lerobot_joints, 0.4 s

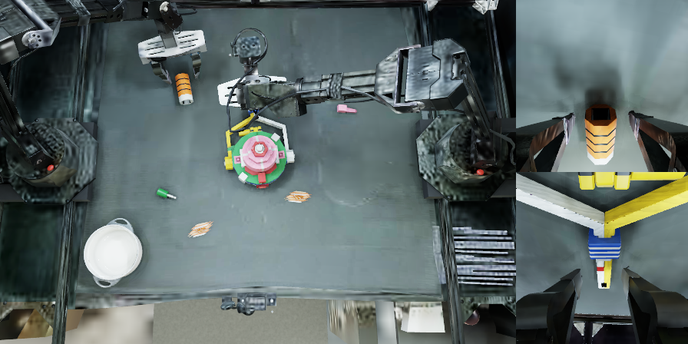R joints -10 34 -4 -32 57 93, 170 10 29, 46 3 -89, -10 99 -2, 42. L joints 44 19 21 -15 56 -49, 213 181 23, -23 -8 -97, 21 -98 3, 56. Camera -264 -1 990, 24 0 -97, -1 -100 0
{"right_j1.pos": -9.7, "right_j2.pos": 34.2, "right_j3.pos": -4.4, "right_j4.pos": -32.2, "right_j5.pos": 57.0, "right_j6.pos": 92.6, "right_grip.pos": 62, "left_j1.pos": 44.3, "left_j2.pos": 19.4, "left_j3.pos": 20.8, "left_j4.pos": -14.6, "left_j5.pos": 56.2, "left_j6.pos": -49.2, "left_grip.pos": 83}

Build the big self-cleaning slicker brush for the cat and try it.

{"right_j1.pos": -9.6, "right_j2.pos": 33.8, "right_j3.pos": -4.1, "right_j4.pos": -32.7, "right_j5.pos": 57.0, "right_j6.pos": 93.0, "right_grip.pos": 63, "left_j1.pos": 43.6, "left_j2.pos": 20.0, "left_j3.pos": 21.4, "left_j4.pos": -14.7, "left_j5.pos": 55.5, "left_j6.pos": -48.7, "left_grip.pos": 84}
